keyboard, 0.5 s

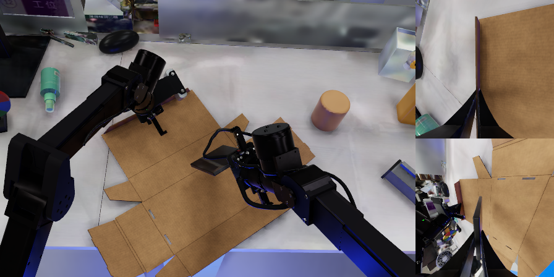R 101 712 367, -37 75 55, 43 66 -62, 9. L -87 816 564, 8 90 43, 53 33 -78, 2. Camera 857, 6 86 51, 100 -7 0

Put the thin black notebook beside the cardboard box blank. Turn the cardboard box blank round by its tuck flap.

R> a1 x9 L> f2 x2
